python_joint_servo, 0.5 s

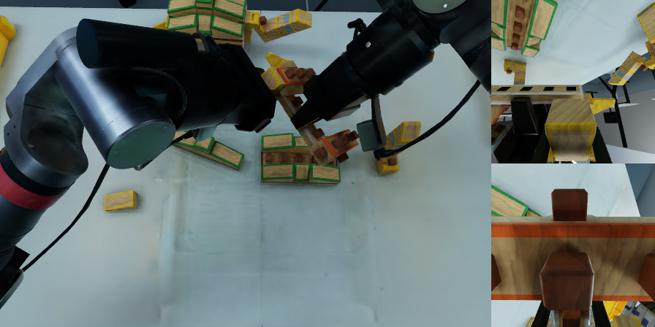R joints -62 -40 30 -67 -91 89 82, 372 -100 163, -29 59 -76, -44 62 65, 31. L joints -44 30 -28 -114 38 64 -83, 397 -27 218, 44 -62 -65, 85 52 7, 31. Camera 154 0 623, 29 0 -96, 2 -100 1
right.servo_j([-1.090, -0.690, 0.518, -1.168, -1.593, 1.551, 1.427])
right.gripper.move(0.031)
left.servo_j([-0.770, 0.520, -0.497, -1.990, 0.655, 1.109, -1.445])
left.gripper.move(0.031)

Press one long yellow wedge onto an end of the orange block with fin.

right.servo_j([-1.090, -0.690, 0.518, -1.169, -1.592, 1.551, 1.428])
right.gripper.move(0.000)
left.servo_j([-0.779, 0.505, -0.506, -1.960, 0.648, 1.096, -1.437])
left.gripper.move(0.000)
